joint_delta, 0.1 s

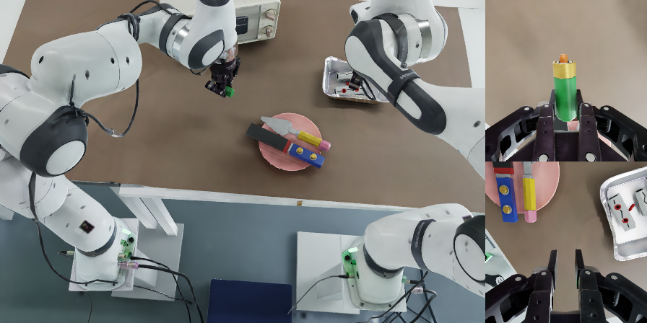R joints 17 -29 2 -132 1 104 -48, 379 -269 254, -1 1 -100, 92 -39 -1, 21. L joints -36 -2 -7 -124 -5 124 -93, 412 74 123, -4 -6 -100, 85 -53 0, 26. Camera -223 -1 1111, 38 1 -92, 7 -100 2

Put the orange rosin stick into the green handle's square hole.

R498499504500500499501501 L491586481581546503373474
